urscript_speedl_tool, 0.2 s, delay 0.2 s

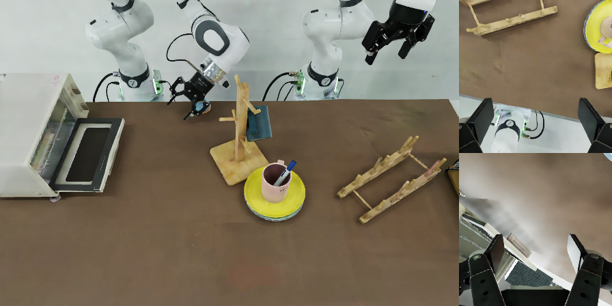R -181 830 792, -68 62 -39, 73 52 -44, 72. L 379 490 639, 0 100 0, -96 0 -27, 87. Camera 892, 1 81 59, 100 -1 0

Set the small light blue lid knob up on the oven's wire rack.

speedl(in_tool([0.060, 0.034, -0.094, -0.13, -0.25, 0.42]), a=5) # right
rq_move(19) # right
speedl(in_tool([0.000, 0.000, 0.000, 0.00, 0.00, 0.00]), a=5) # left
rq_move(2) # left
